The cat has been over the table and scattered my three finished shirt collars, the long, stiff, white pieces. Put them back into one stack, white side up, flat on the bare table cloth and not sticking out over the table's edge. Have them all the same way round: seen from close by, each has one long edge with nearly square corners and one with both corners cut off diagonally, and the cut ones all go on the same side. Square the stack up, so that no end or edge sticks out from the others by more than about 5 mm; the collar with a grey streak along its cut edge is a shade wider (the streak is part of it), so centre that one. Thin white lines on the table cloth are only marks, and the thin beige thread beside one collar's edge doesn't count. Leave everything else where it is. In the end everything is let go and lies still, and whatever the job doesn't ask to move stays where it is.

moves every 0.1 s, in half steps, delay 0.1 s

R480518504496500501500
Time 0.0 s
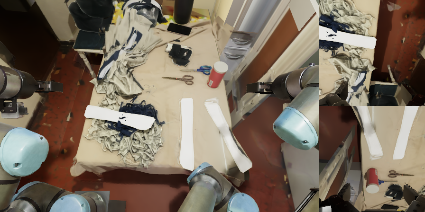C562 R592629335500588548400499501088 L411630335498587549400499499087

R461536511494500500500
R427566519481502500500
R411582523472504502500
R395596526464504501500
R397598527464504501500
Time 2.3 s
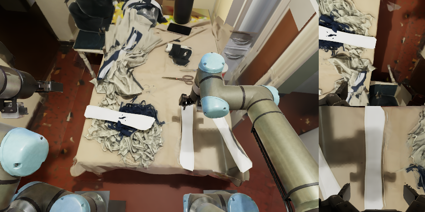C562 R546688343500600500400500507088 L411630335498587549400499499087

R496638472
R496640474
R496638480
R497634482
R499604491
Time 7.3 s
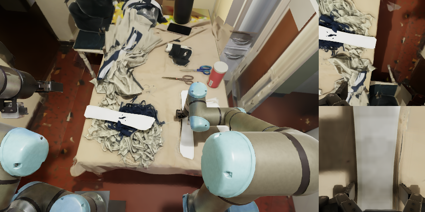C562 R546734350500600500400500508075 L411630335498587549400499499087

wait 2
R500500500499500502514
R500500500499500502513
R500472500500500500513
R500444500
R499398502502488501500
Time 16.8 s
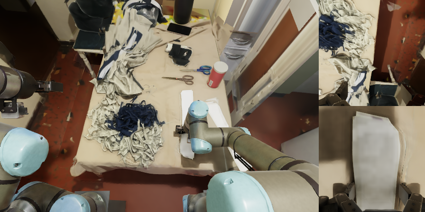C562 R545733328500600500400500509076 L411630335498587549400499499087

R500472500500500500512
R500446500
R507414504502534501500
R515406505502566501500
R532412510502596501500
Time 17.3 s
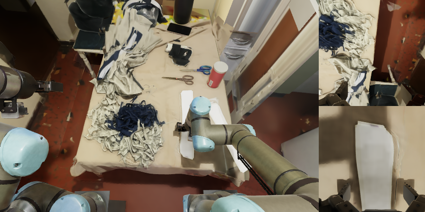C562 R546721328500600500404500527088 L411630335498587549400499499087

R544428514500600500500
R557446518500604500500
R563454520500604500500
R571466520500604500500
R574472523500604500500
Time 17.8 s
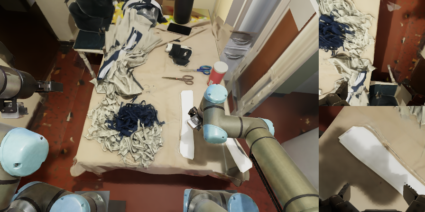C562 R558708332500600500454500589088 L411630335498587549400499499087

R577478522500604500500
R576480524502604501500
R575480521502604501500
R574482523500604500500
R575482521499604502500
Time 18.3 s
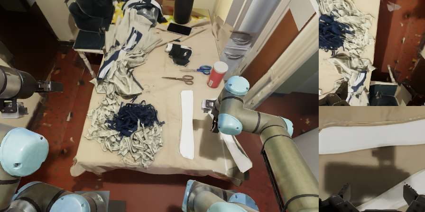C562 R574704336500600500526499597088 L411630335498587549400499499087

R577484522499604502500
R579482523500604500500
R579482523500602500500
R571484520500576500500
R562486517500550500500
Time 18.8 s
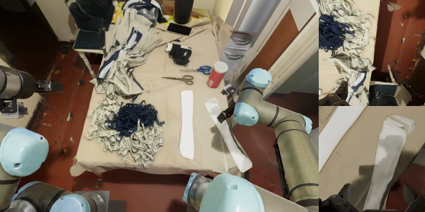C562 R593700342500600500591500542088 L411630335498587549400499499087

R534492511500520500500
R515496505500508500500
hold
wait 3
R499524502
R499548504
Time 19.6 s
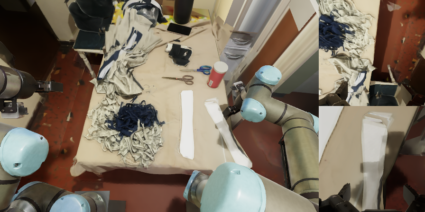C562 R597699343500600500594500534088 L411630335498587549400499499087

R497592503
R496614505
R497630503
R497626503
R498598499
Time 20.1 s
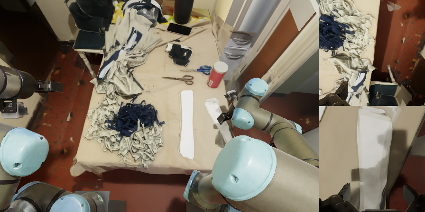C562 R597724344500600500594500534088 L411630335498587549400499499087

R498572499
R499540497
R499530497
R498516499
R500512500
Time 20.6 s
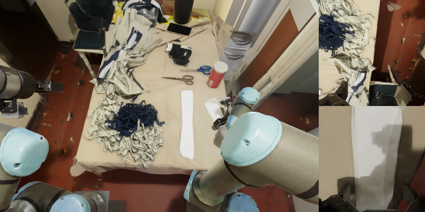C562 R597734344500600500594500534088 L411630335498587549400499499087

R498506499
R499504497
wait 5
R498502499
hold
hold
hold
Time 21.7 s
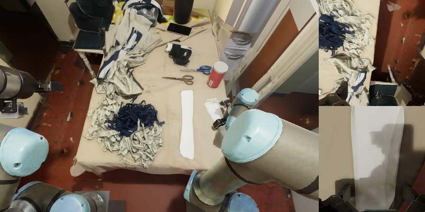C562 R597735344500600500594500534088 L411630335498587549400499499087

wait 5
R500500500500502500488
R500500500500502500488
R500500500500502500489
R500496500500500500495
R501498503500500500495
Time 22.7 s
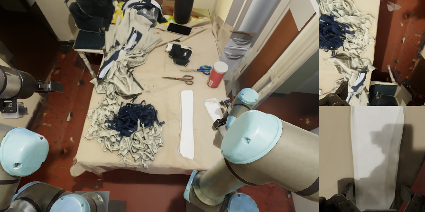C562 R597735344500600500594500533081 L411630335498587549400499499087

R500496500500500500495
hold
hold
hold
R502476501
R502454501
